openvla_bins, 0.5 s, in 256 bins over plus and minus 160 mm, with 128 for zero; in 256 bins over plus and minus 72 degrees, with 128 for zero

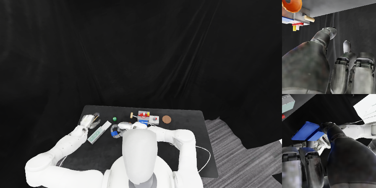R -210 303 1085, -80 59 10, 45 71 -54, 28, tips -34 -76 201, -33 -112 199, -19 -75 100, -1 -79 94, 18 -86 82. L -348 199 1181, 39 3 92, -28 -95 15, 28, tips -44 76 198, -43 113 197, -27 76 99, -7 78 93, 13 87 85. Camera 1209, 0 -64 -77

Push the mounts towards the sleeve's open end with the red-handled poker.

92 160 108 157 139 110 39 128 128 128 128 128 128 128 128 128 128 128 128 128 128 128 42 173 169 105 118 77 90 127 127 128 127 130 129 128 128 128 128 128 128 128 128 128
